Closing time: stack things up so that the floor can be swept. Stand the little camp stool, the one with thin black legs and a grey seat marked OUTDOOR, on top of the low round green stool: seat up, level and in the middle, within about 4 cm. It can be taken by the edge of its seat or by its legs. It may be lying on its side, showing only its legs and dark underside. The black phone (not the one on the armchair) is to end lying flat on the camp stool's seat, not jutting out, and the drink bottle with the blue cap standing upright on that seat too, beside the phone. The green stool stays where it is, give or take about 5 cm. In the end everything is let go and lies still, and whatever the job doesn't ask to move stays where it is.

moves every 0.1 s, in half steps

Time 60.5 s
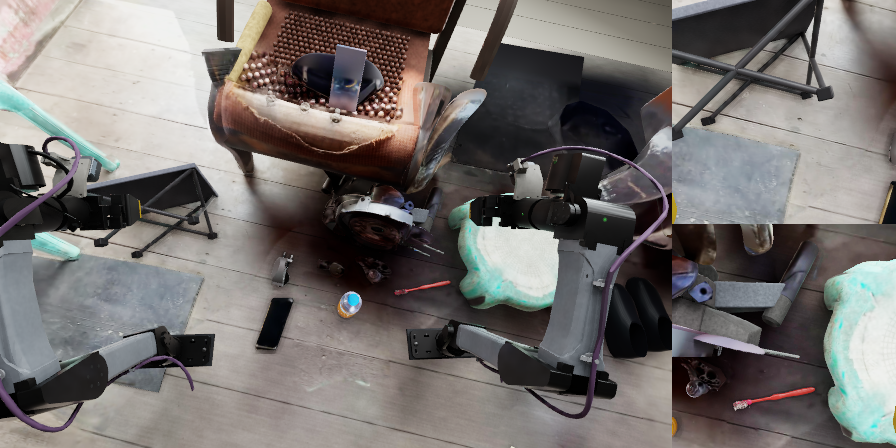C568 R596651322498589546600500504093 L390651315501589545600497504093

L493512515496512504500
L486526529495522508500
L474548556489544517491
L461564577488562523491
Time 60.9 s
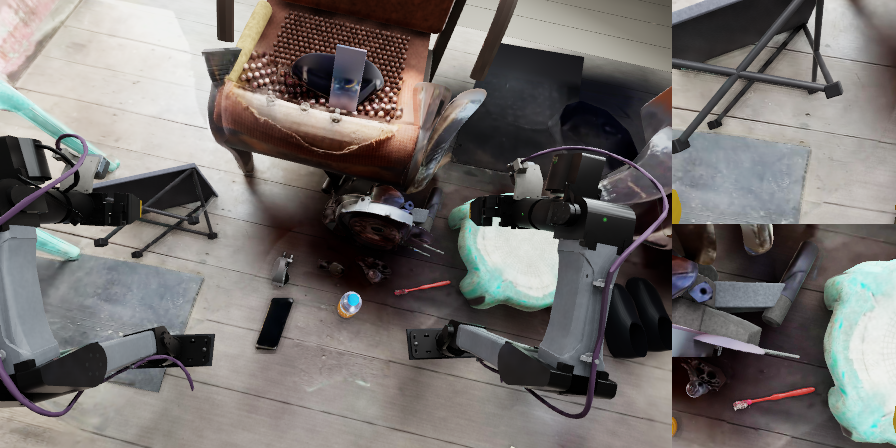C568 R596651322498589546600500504093 L387657320502592539600501493087

L454574591488576527489
L453572602488586529493
L453564606492592529490
L451558608494594530493
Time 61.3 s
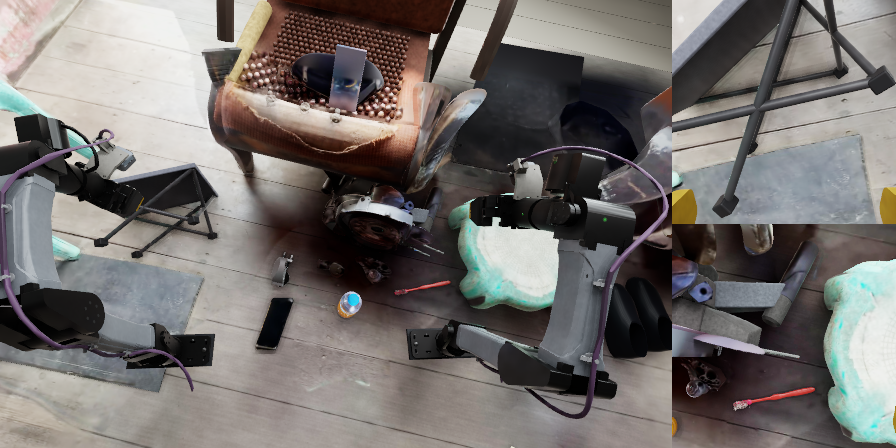C568 R596651322498589546600500504093 L380672335504596527589509455074

L449564600492594531490
L445568596488594533493
L444568590486592533490
L444570584484588533493
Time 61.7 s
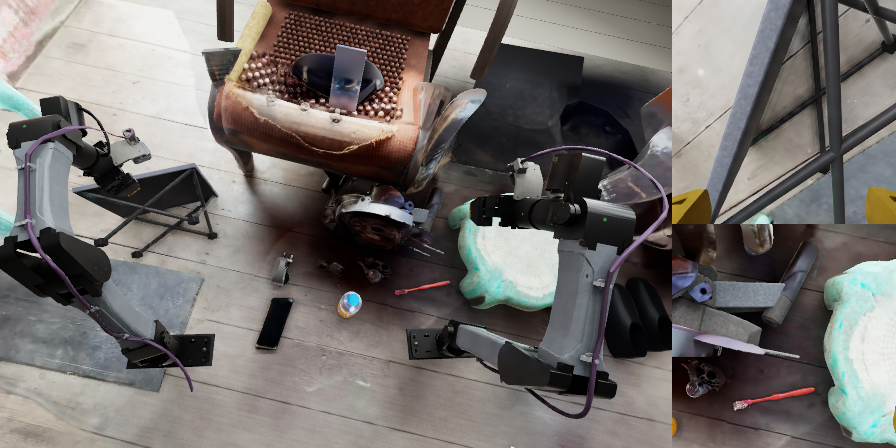C568 R596651322498589546600500504093 L372684353501598521559517421061

L454558561484574529494
L465546541484562523500
L480526507483542515500
L491512489485526509500
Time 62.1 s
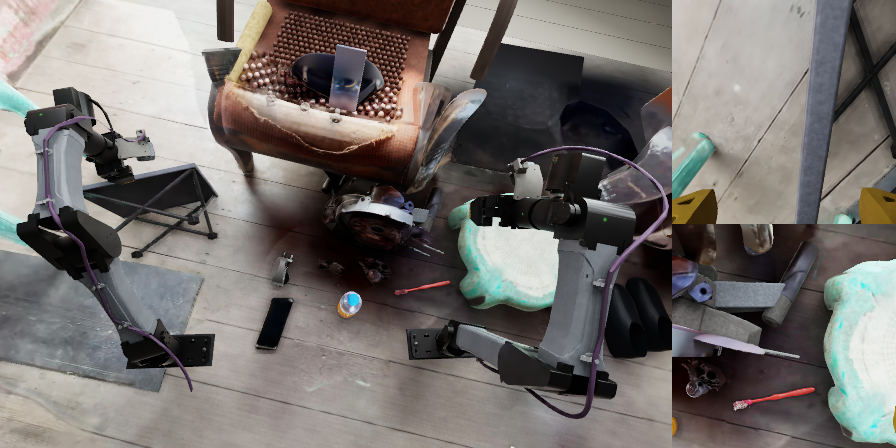C568 R596651322498589546600500504093 L366691364496598521533521408057

L500506476484514503500
L502504476486508501500
L502506478488504501500
L502510478488502499500
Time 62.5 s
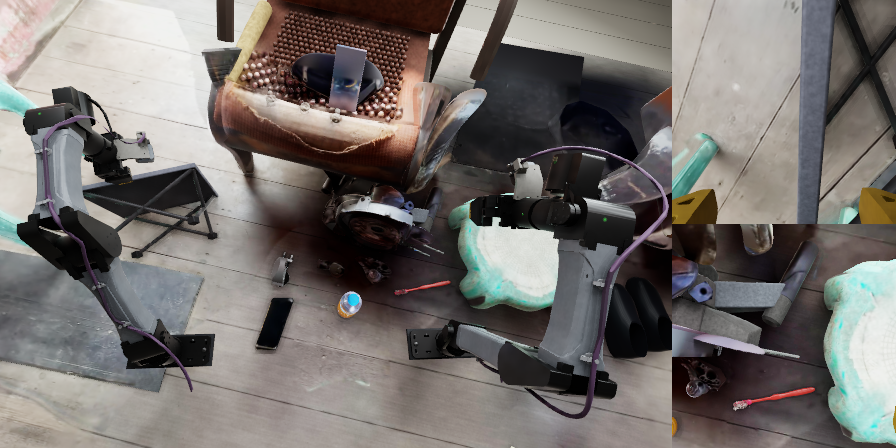C568 R596651322498589546600500504093 L366690363495598519529520406057

L503510482488502499500
L501508486492500499500
L501506492
L500502496
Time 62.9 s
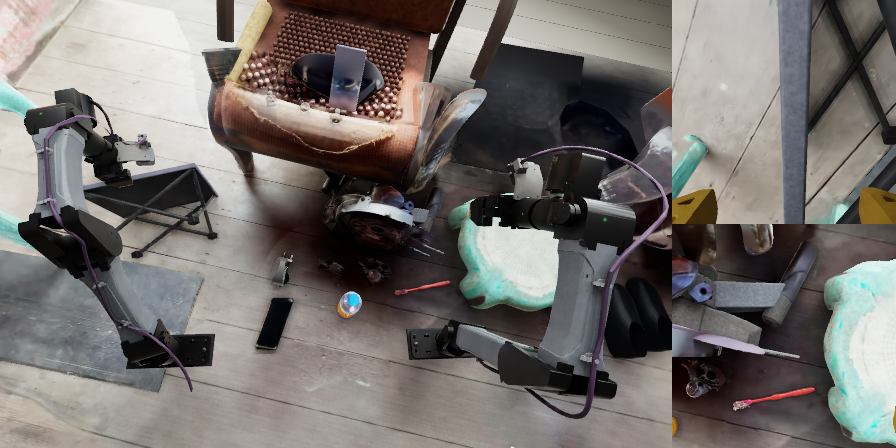C568 R596651322498589546600500504093 L366691361495599515528516405057

hold
hold
L500522500
L498542502
L497558508
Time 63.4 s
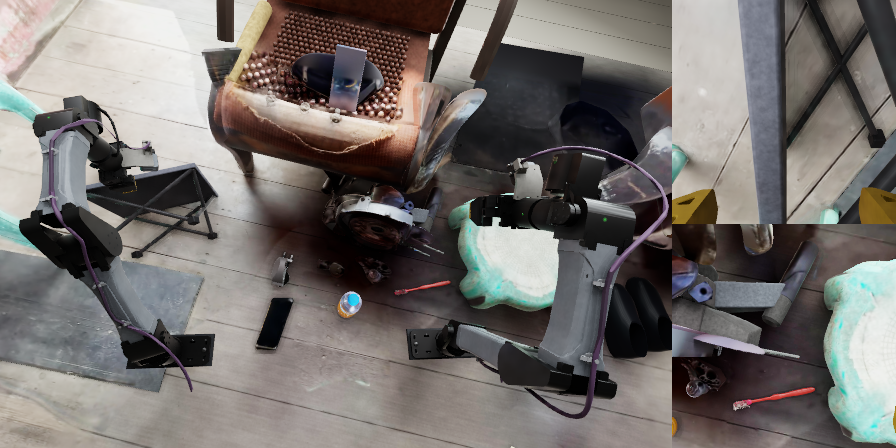C568 R596651322498589546600500504093 L367698358497600508528509405057

L492550525512500503500
L488544535516500505500
L485542539519500507500
L485542539521500507500
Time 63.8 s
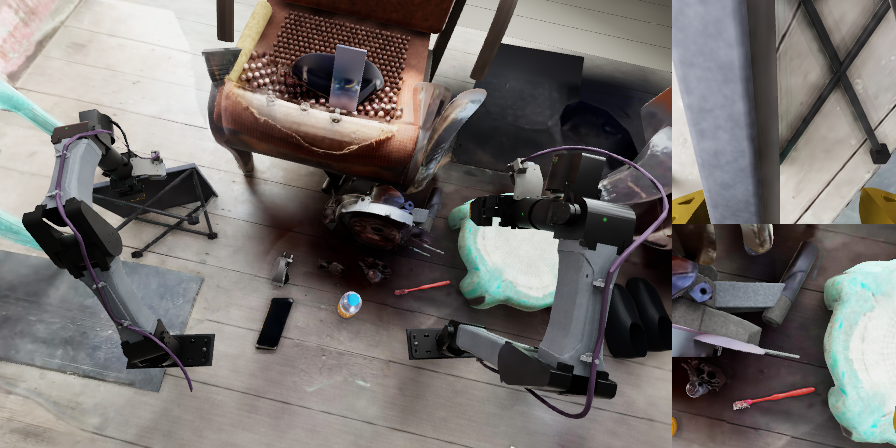C568 R596651322498589546600500504093 L367709359498600507529508404057

L486548535516500505500
L488528531516500505500
L488508533516500505500
L490502527512500503500
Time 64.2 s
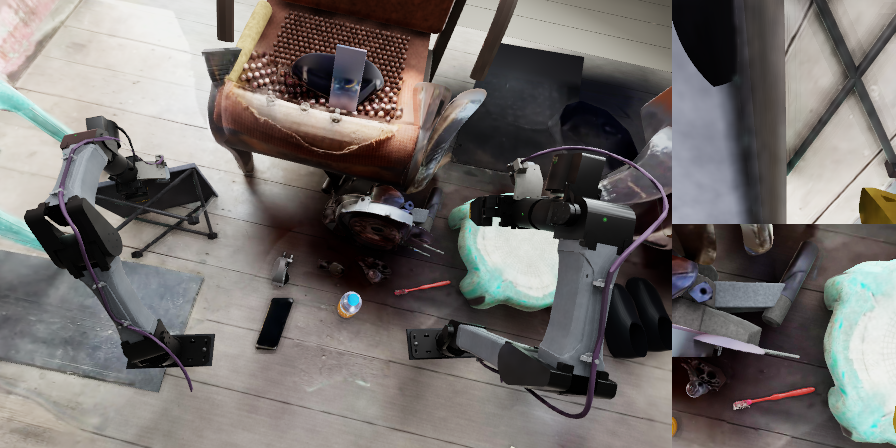C568 R596651322498589546600500504093 L367714360497599510528511405057

L491498521510500503500
L493500517510500503500
L493498517508500503500
L493498513506500502500
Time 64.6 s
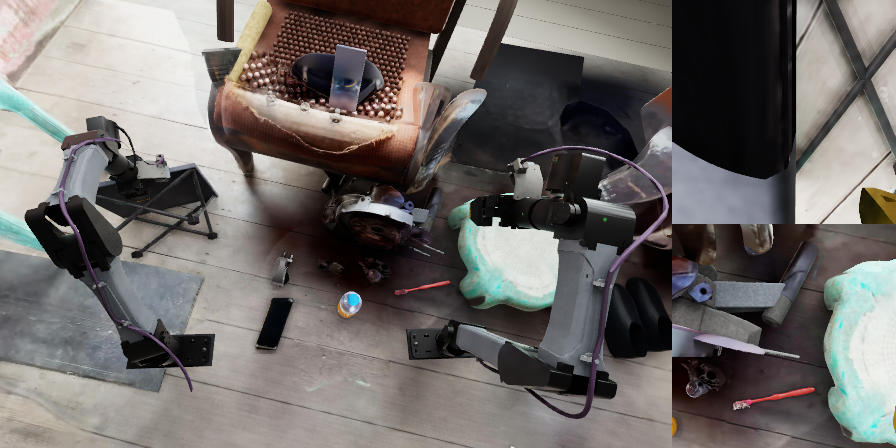C568 R596651322498589546600500504093 L366715361496599512528513405057

L495494510
L497494508
L496494506
L496496504
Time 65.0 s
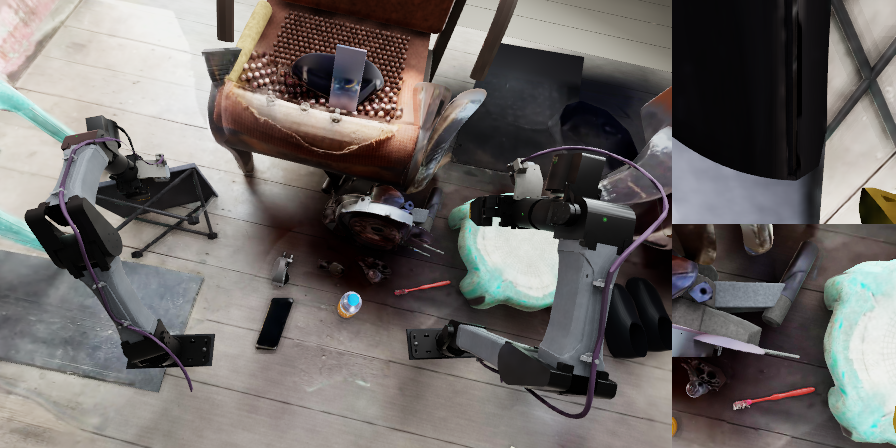C568 R596651322498589546600500504093 L366715362496599514528514405057

L496496504
L498496504
L498496502
hold
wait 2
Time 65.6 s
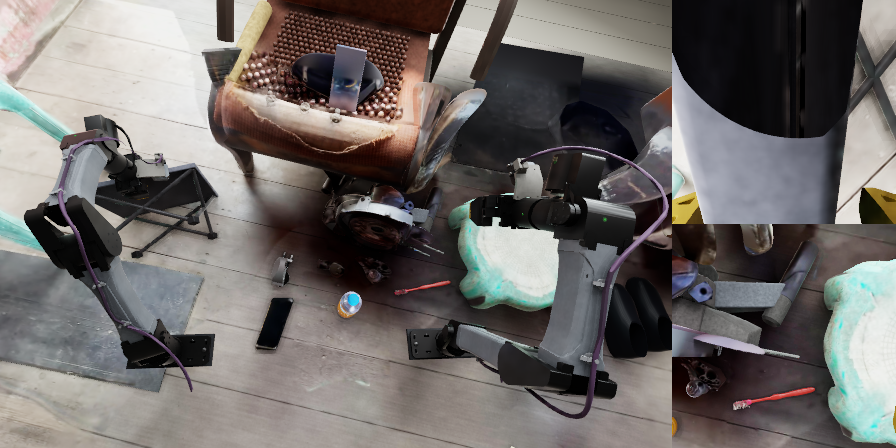C568 R596651322498589546600500504093 L365714363495599514528515405057

L500500500500500500460
L500500500500500500460
L500500500500500500463
L500500500500500500482
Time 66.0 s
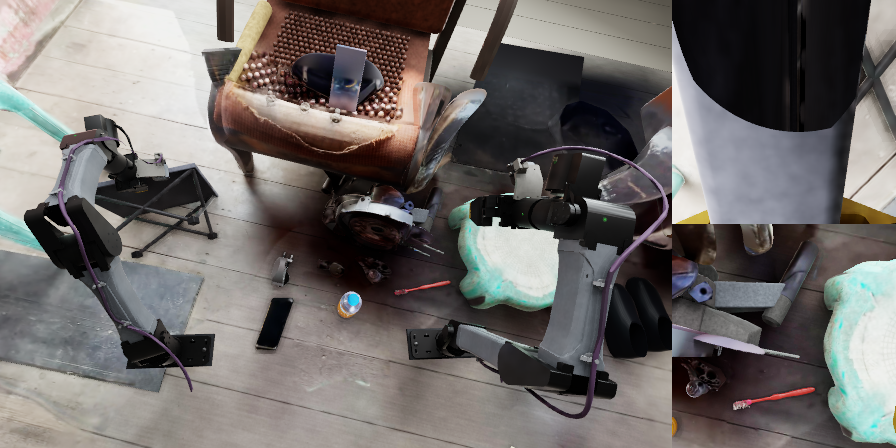C568 R596651322498589546600500504093 L366714363495599514528515405013

L500500500500500500487
L500500500500500500488
L500500500500500500488
L500500500500500500489
L500482500
L500464500
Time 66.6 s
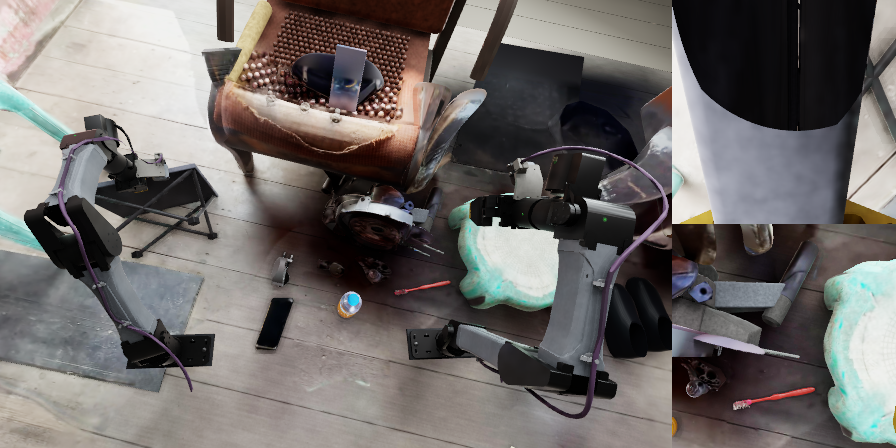C568 R596651322498589546600500504093 L366714362496599514528514405012

L500434500
L500408500
L502402496
L505414488
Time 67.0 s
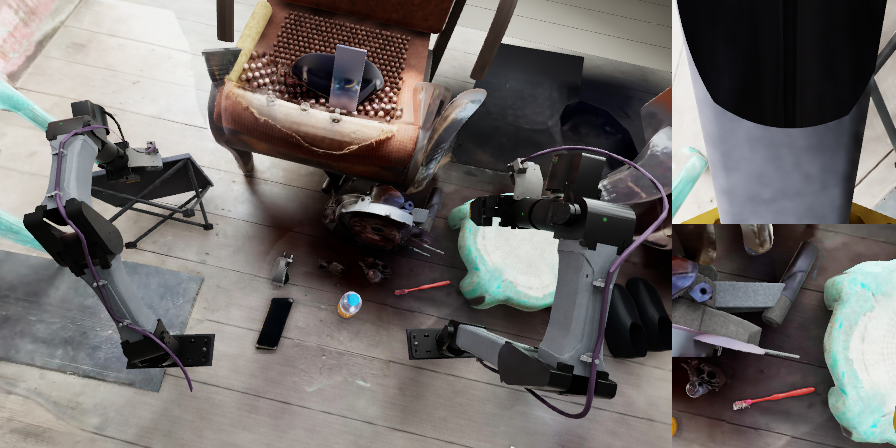C568 R596651322498589546600500504093 L364702366494598518528519406011

L506450477492500499490
L508480473488500497490
L508496475490500497490
L507494481494500496490
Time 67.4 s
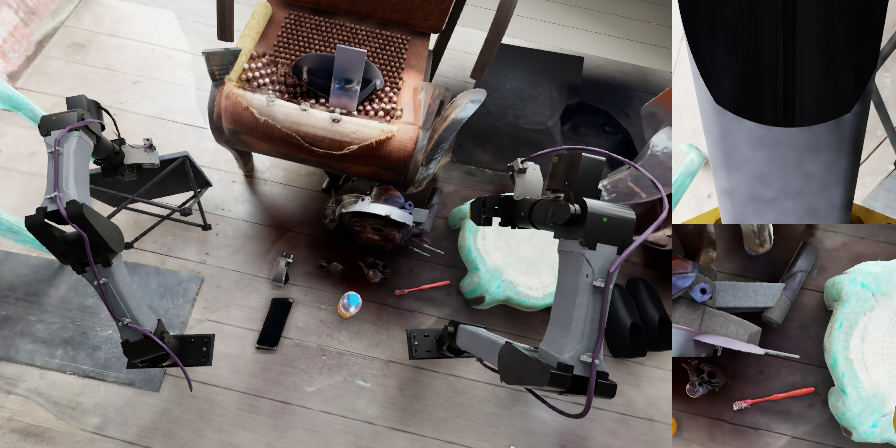C568 R596651322498589546600500504093 L365700364495599514528515405011

L505486488
L503484490
L503484490
L503484492
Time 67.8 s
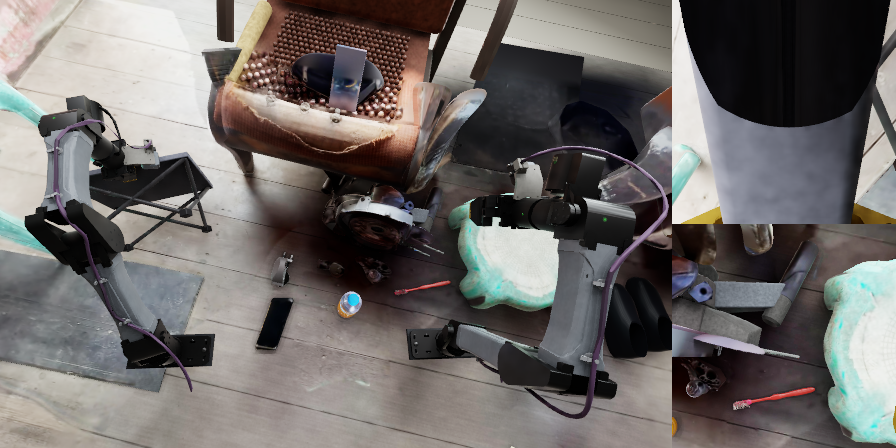C568 R596651322498589546600500504093 L365700363496599513528513405011

L502484496
L502484498
L500484500
L500484500
L500484500
L500484502
L500486502
L500486502
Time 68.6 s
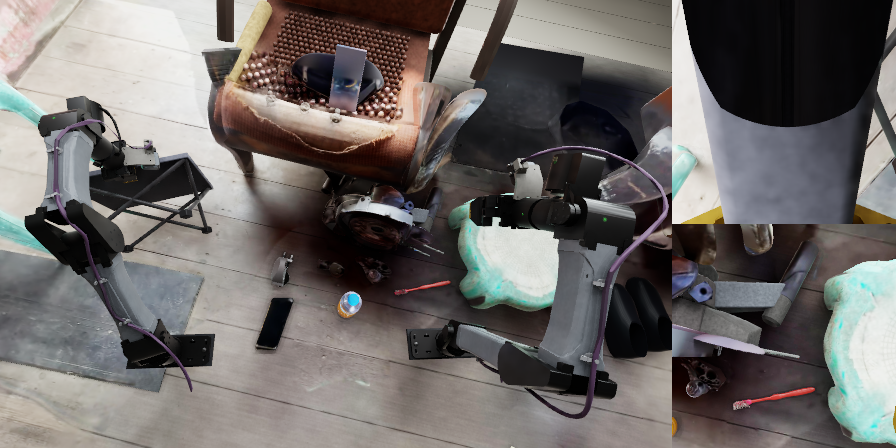C568 R596651322498589546600500504093 L365700363496599512528513405011

L500486502
L500488502
L500494502
hold
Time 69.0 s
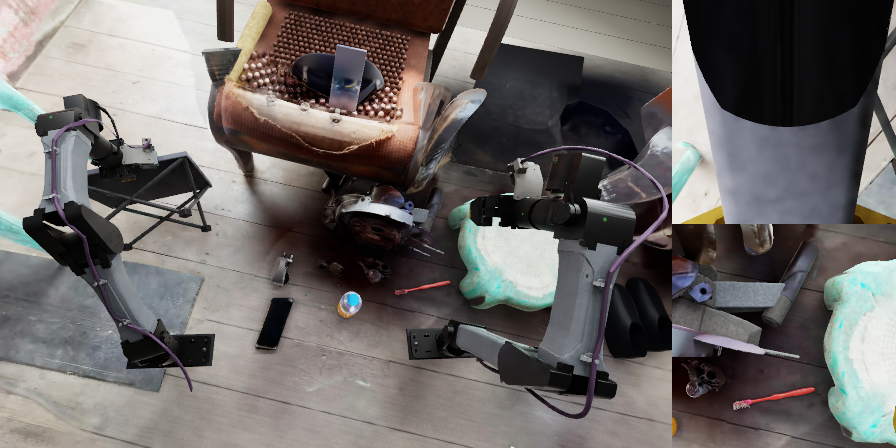C568 R596651322498589546600500504093 L365698363496599514528514405011

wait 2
L508486495504504502490
L517470489508508501490
L534446474514516501490
L550428466520524503490
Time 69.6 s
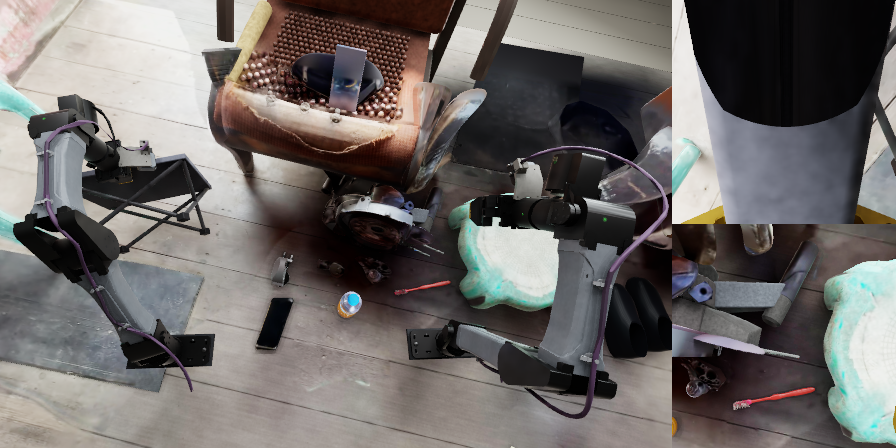C568 R596651322498589546600500504093 L367692357495599515526515405011

L570420463530530500490
L588418468538536499490
L606426472544538497490
L615430478548538495490
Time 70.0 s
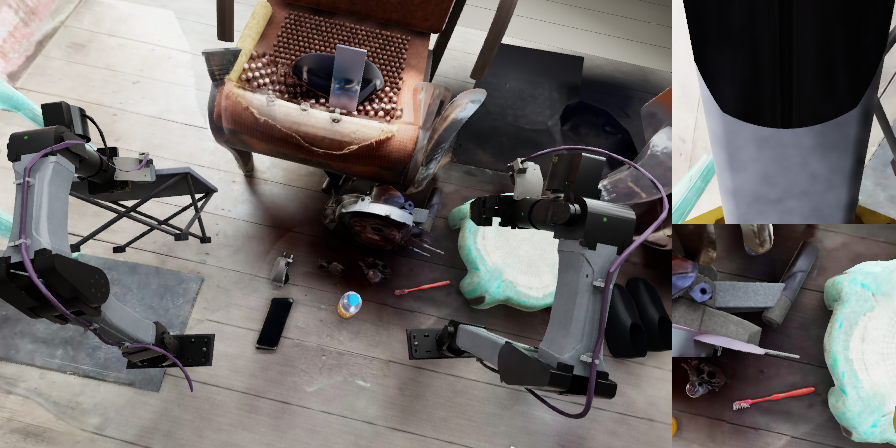C568 R596651322498589546600500504093 L379676345496596529511530405011

L617436482554534494490
L617436488558530494490
R486490495501502512500 L616428492564526491490
R469482490502504522500 L614418498568522491490
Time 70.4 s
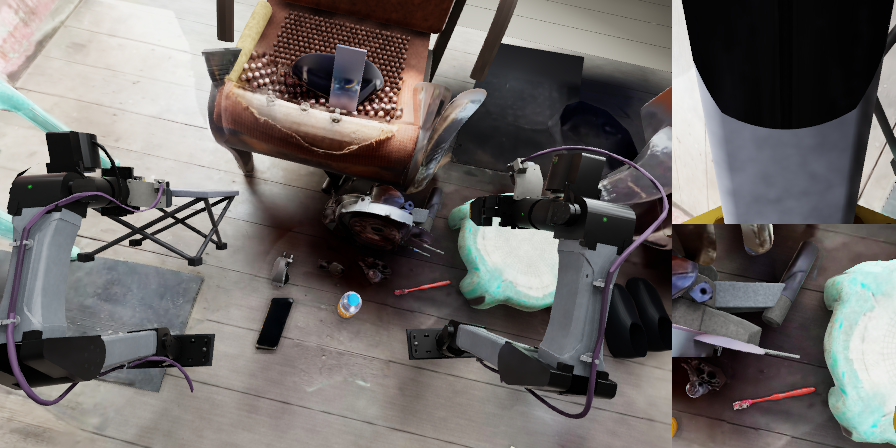C568 R595651322497589546600501504093 L397665332503587549497550413011

R440464480505506544493 L609404504571516489490
R416448472506508562493 L607390506573510487490
R393432463509510578491 L599378511575504485490
R380420454510510587494 L591368514575498485490
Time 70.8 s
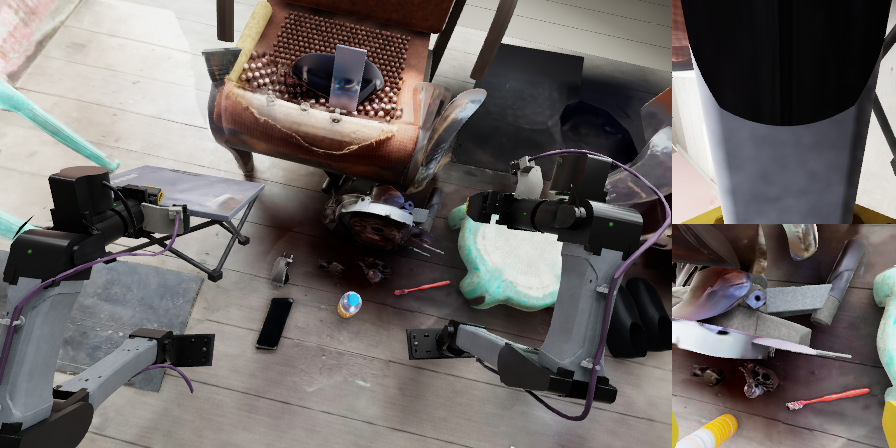C568 R586646320478584550597526499083 L415652322513570570489571431011

R372412447511512593492 L585360518575494483490
R366410447509510598495 L584354520575492481490
R368416451509508598492 L586352522573490479490
R377420463507508596495 L590348522573488477490
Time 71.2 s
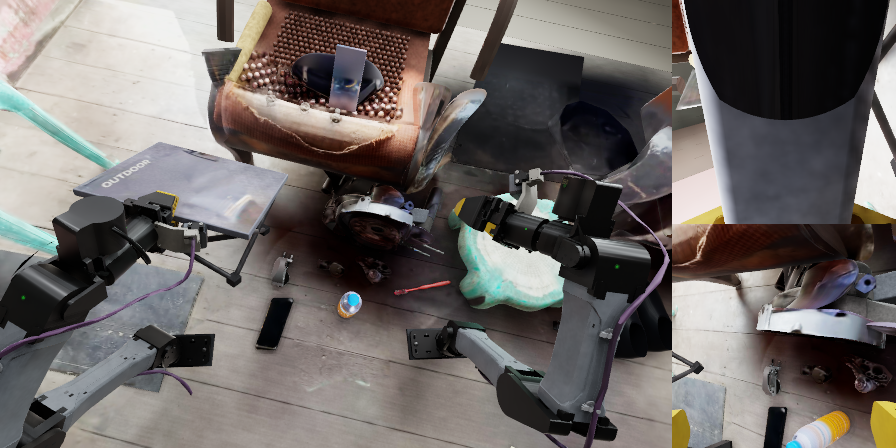C568 R569636312450566556578563495073 L430638315520553583485585449011

R388418474508508590493 L600348521570488473490
R396412481510510586500 L606342519572488467490
R403410485512510583493 L616346518569490461490
R409404484514512585495 L628354519567492459490
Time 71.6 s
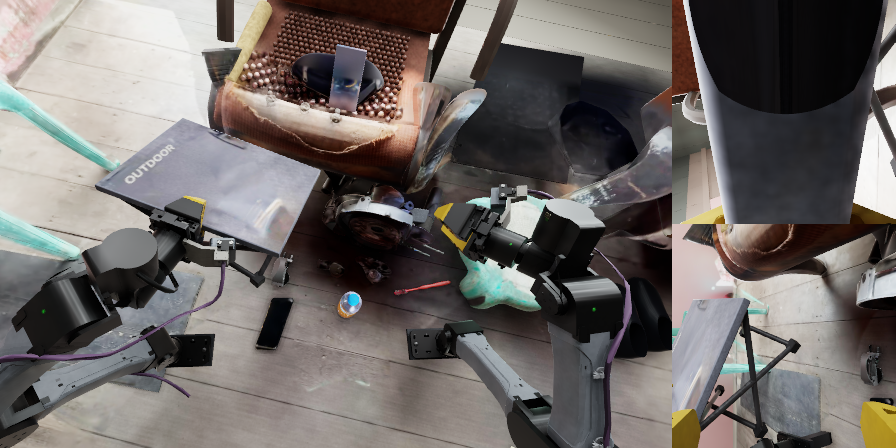C568 R552630305430542558548588494064 L447628310529535589481593470011

R415400490514518583493 L640372518561494458490
R423394495514522583495 L647388514557498458490
R446398506515526573500 L641408512551500458490
R469406514515530565500 L633426509545500459490
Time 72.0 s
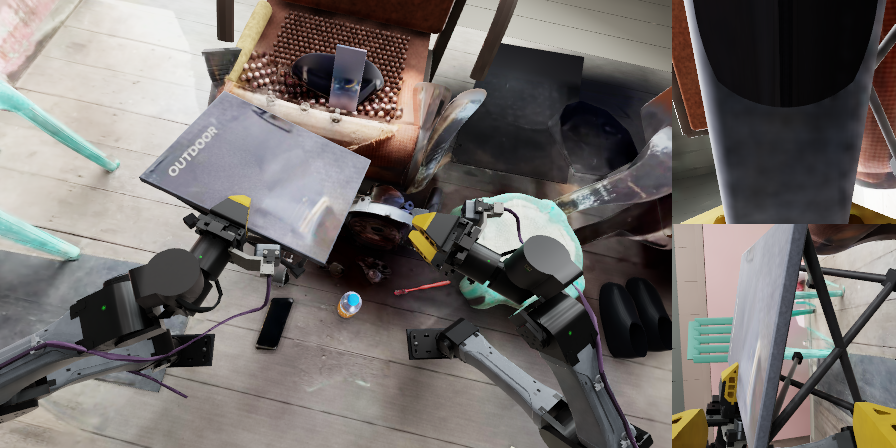C568 R537622300421517559518598496058 L469621308538516591484598490011

R496424524511528547500 L609442510537498461490
R510438521510522533500 L593452507532498464490
R517450517510516523500 L559452510524496464490
R513460509511512515500 L535450510520494465490
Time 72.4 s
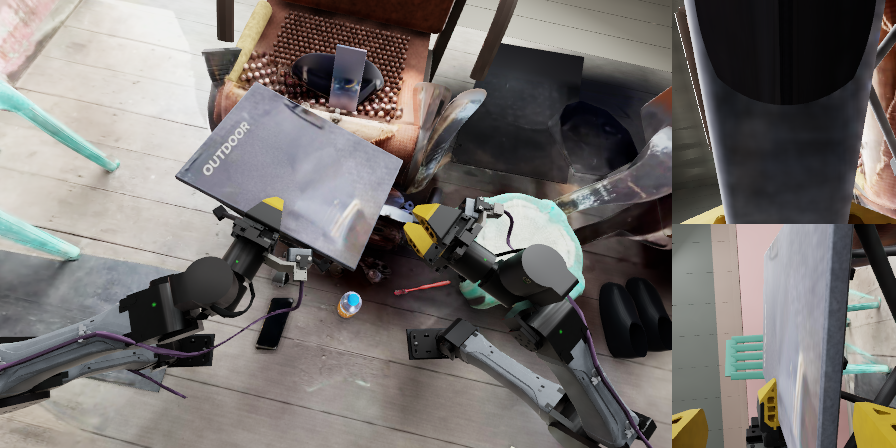C568 R535617302424507565506600496058 L480620308542507590485599499011

R510468503509508511500 L521452511516492465490
R510472503509506511500 L519458509514494467490
R508476501507504510500 L521462509512494469490
R502486500506502506500 L523466508512496469490
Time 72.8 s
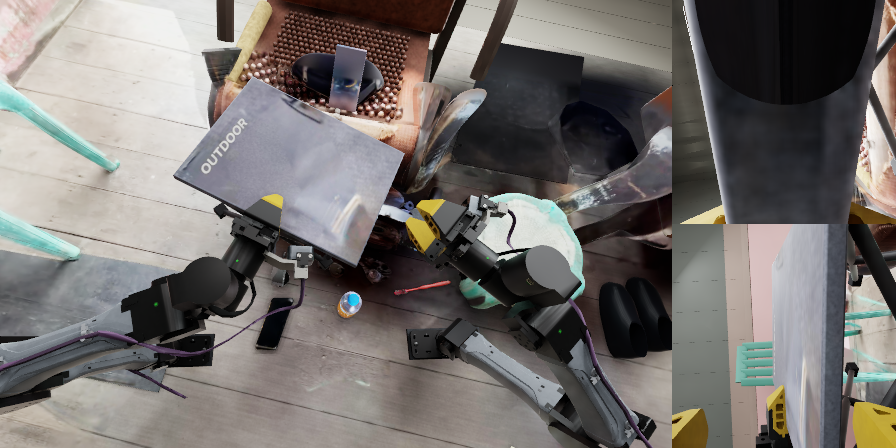C568 R536615303426503567502600498058 L480619309540505591487599501011

R502492500 L521466507510496471490
L516462503510498471490
L506454500510500471490
R498502496 L500446500512500469490
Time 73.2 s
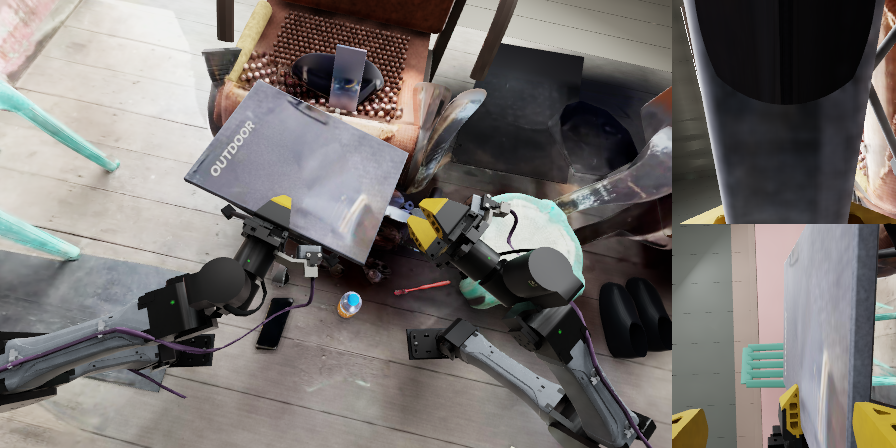C568 R537614303427501568501600499058 L483620309540504592488599501011

R498504498 L496448500510500471490
L496456500508500475490
L496464498507500481490
L496474498505500486490
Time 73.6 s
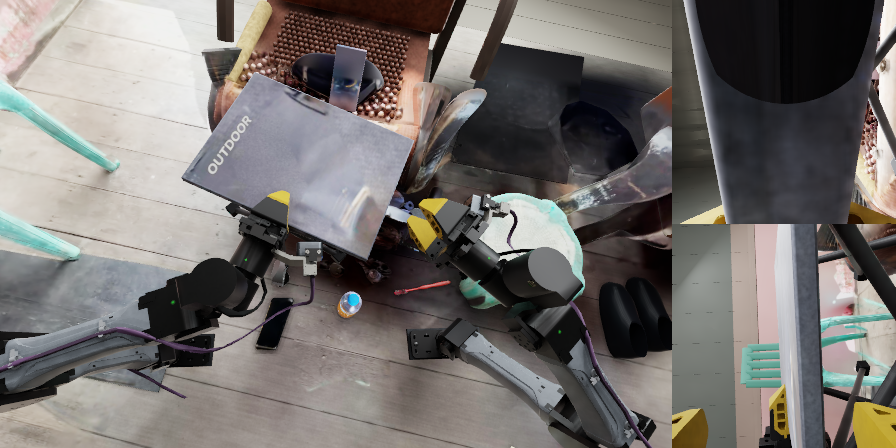C568 R537614303427501568501600499058 L483616309539498592496600504011

L498482498503502490490
L500488498502502494490
L500494498
hold
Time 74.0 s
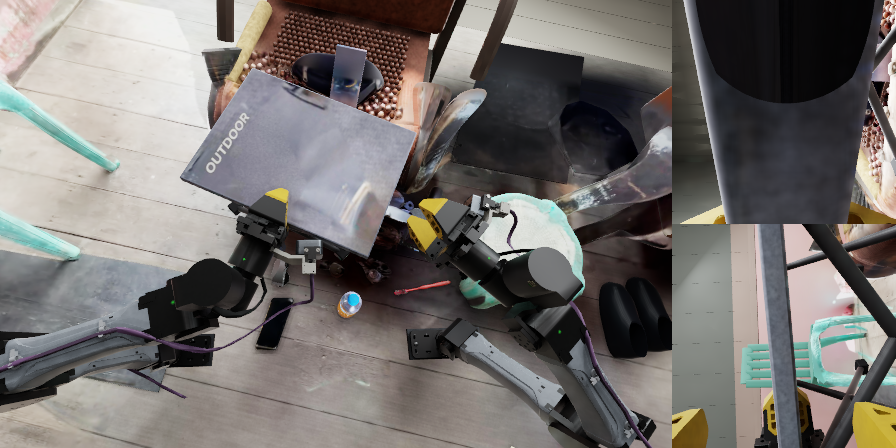C568 R537614303427501568501600499058 L483614309539495592500600505011

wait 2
R483502513504500498500
R468504526508500495500
R457500539510502497500
R447500550510502497500
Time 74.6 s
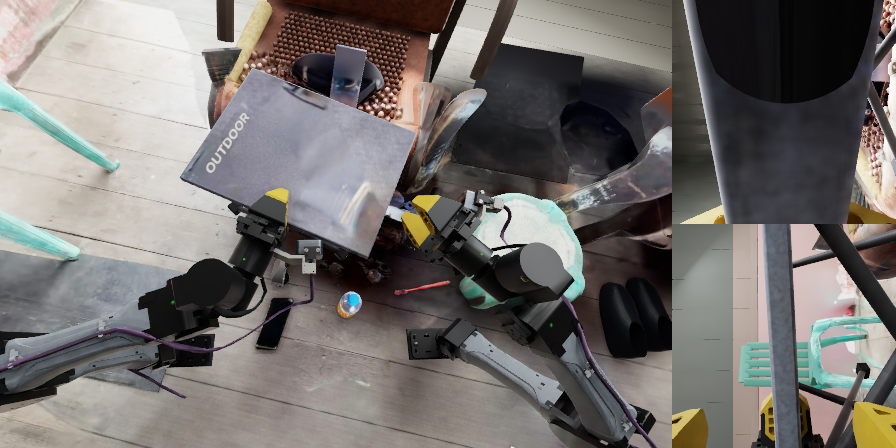C568 R533614306426500567502600502058 L483614309539495592500600505011

R448498552506502500500
R453492549506504502500
R457482543506504504500
R459474541508502505500
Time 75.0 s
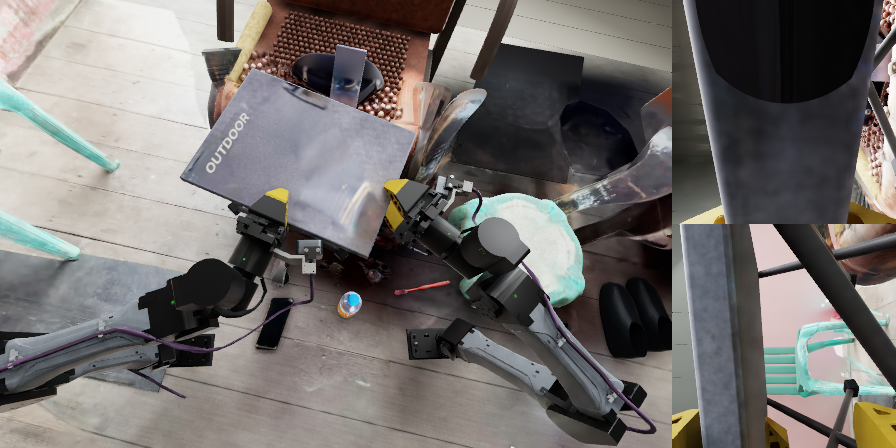C568 R524620315426505567506600500058 L483614309538495592500600505011

R462460537509502507500
R462456535509502507500
R473458522509502507500
R487460511509502507500
